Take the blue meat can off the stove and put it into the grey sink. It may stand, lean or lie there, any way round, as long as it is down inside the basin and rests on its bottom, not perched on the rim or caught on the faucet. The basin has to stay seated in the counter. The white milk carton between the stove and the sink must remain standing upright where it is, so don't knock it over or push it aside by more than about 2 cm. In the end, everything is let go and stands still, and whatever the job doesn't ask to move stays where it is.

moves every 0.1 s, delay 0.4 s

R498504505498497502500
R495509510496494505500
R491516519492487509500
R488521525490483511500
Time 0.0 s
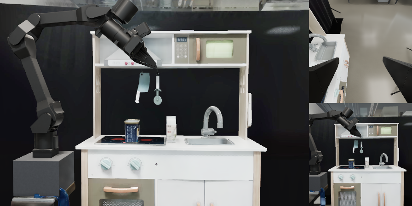C502 R501480471576564498497500400086

R484526533489477513500
R481529537488474514500
R480531539489472514500
R480531540491471513500
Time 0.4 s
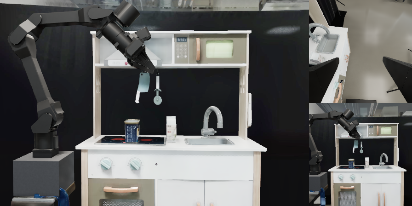C502 R499485476571571502510493401086

R480530539493470511500
R480529538494469510500
R481529537496468509500
R483529535498468509500
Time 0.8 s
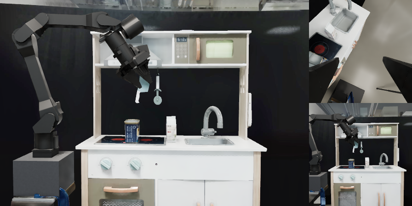C502 R491496491553584513547484413086

R485527533501467508500
R487526531502467506500
R491522525503472504500
R493519520504475503500
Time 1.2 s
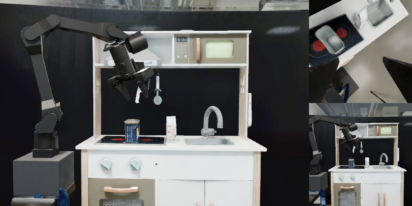C502 R484508506531592525581488443086

R497513513504482503500
R498510509503486502500
R499506506503491501500
R500504504502494500500
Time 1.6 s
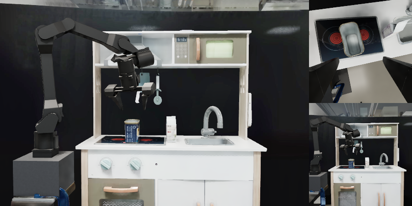C502 R479518517510592537598497481086

R500501502501496500500
hold
hold
hold
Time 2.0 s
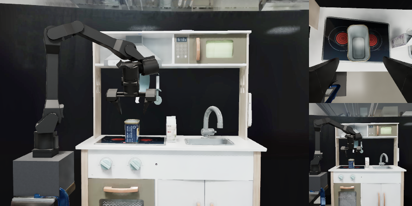C502 R479522521500591542600501500086

hold
R500504503
R499509505
R497515508
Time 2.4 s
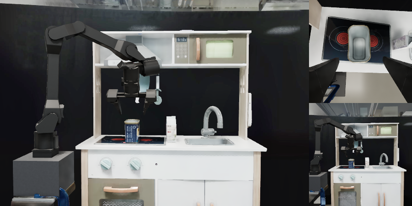C502 R479523521498591542600501502086

R496519510500499500500
R497520511
R498519511
R499516509
R499513507
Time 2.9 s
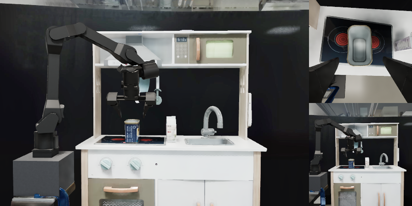C502 R478527524499590543600501502086

R499508504
R499505502
R500503501499500500460
R500501500499500500460
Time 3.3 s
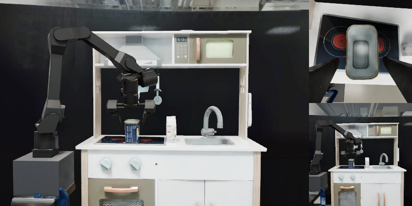C502 R477534528498590543600500503086

R500500500500500500460
R500500500500500500460
R500500499500500500460
R500500500500500500460
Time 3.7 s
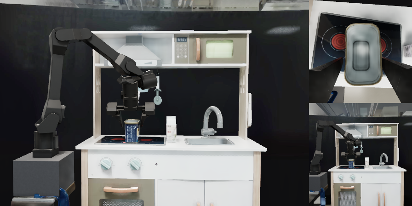C502 R477536529498591542600500503063

R500500500500500500460
R500492500
R501484499
R504475500
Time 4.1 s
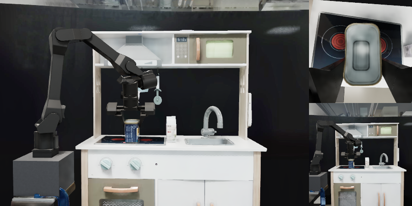C502 R477536529498591542600500503053

R506472499
R507475499
R506481499
R503491500
R501497500
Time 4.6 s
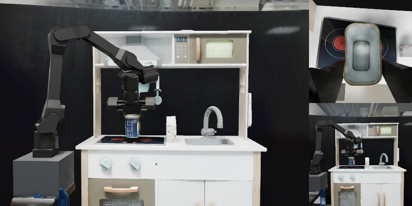C502 R478529529498591542600501502053

hold
hold
hold
R501502494
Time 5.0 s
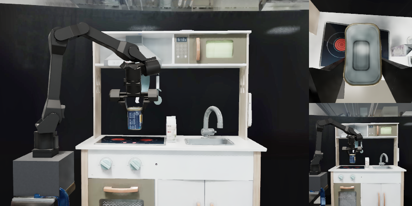C502 R480523528499591542600500502053

R501504486
R505505478501509501490
R510504475501517501490
R516502477502526501490
R519500481502530500490
R522498485502533500490
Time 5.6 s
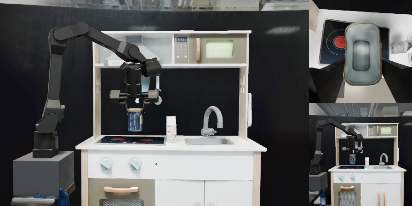C502 R481524525499591542600500501053

R524497488502533500490
R528495490502533499490
R531495491502534499490
R541493494502532499490
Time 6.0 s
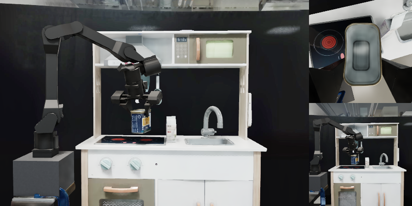C502 R487524516514590542594501466053

R550493497502531499490
R556493505502523498490
R558495511501515499490
R556499521500507499490
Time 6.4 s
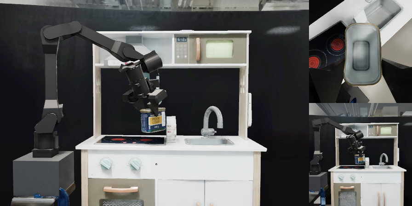C502 R498523512533589533568501427053

R554502527500504499490
R544508530
R535511530
R524513527
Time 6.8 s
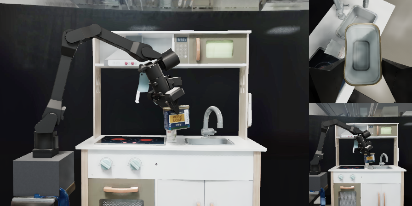C502 R521521515543587523545501411053

R517512525
R512510518
R508509514
R505506510
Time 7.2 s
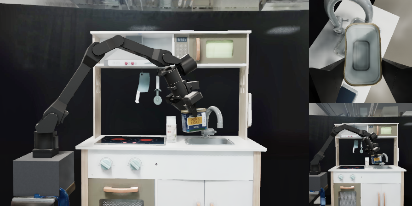C502 R537525526543587522543501410053

R503504507
R502502503
hold
hold
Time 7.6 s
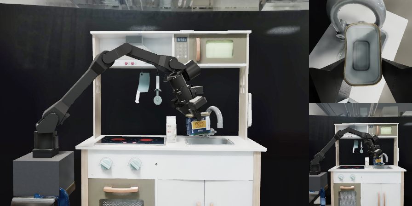C502 R542529533543587522543501410053

hold
R502503500
R505507501501499500490
R508512501
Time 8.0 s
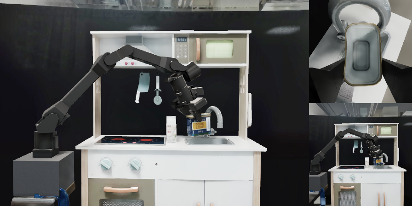C502 R543530535543587522543501410053

R509517503
R507521501
R504525500
R503526499499500502490
R503526499498500504490
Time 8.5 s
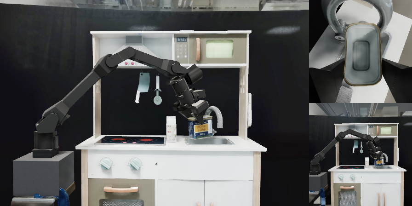C502 R545534535543587522543501410053

R503521499498500504490
R503517499499500504490
R502511500
R501508500
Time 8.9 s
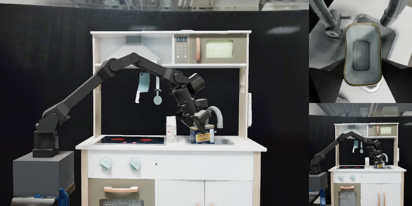C502 R546543535542588522543502410053

R501504500
hold
hold
hold
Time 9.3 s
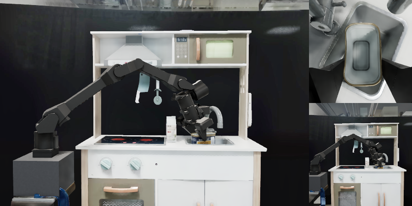C502 R547549534538590520543502410053

hold
R499500500499499500516
R499501500499500500516
R500501500500500500515
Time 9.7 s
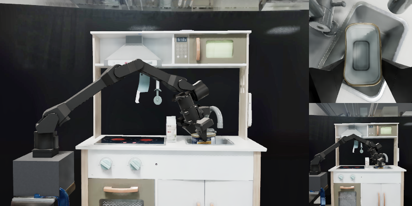C502 R548550534538590521543502410053

hold
hold
hold
hold
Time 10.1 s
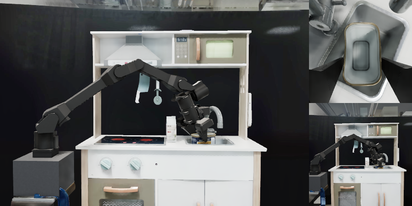C502 R547550534538590520544502410069

hold
R499494500500500500521
R498489499500500500521
R495479497500500500509
R494472496
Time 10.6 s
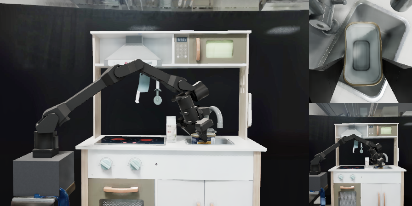C502 R547550534538590520544502410066

R492465493
R490460490
R487461484
R485464481
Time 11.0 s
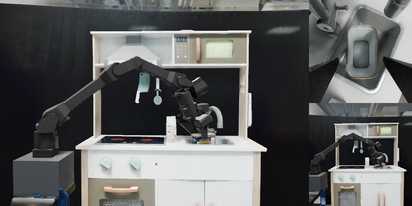C502 R546545534538590520544502410086

R486473481
R488481482
R491489486
R494494490
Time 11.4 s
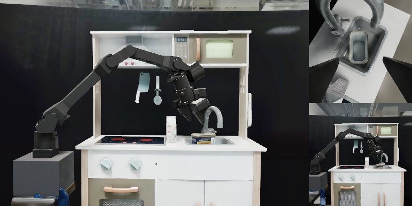C502 R542529529538590520543502410086

R497497496
R499499499
hold
hold
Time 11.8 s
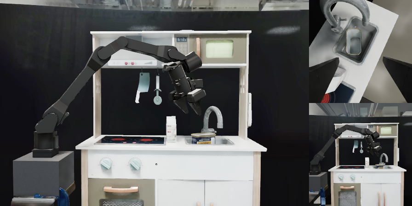C502 R538522523538590520543502410086

hold
hold
hold
hold
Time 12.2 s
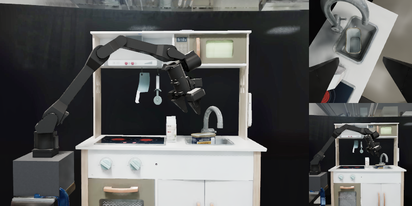C502 R537522522538590520544502410086

hold
hold
hold
hold
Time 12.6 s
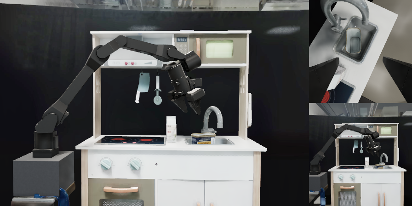C502 R537522522538590520544502410086

hold
hold
hold
hold
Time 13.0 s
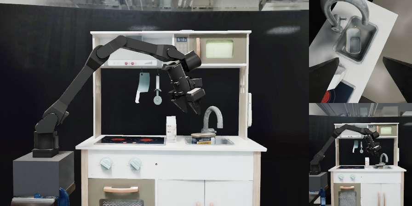C502 R537522522538590520544502410086

done
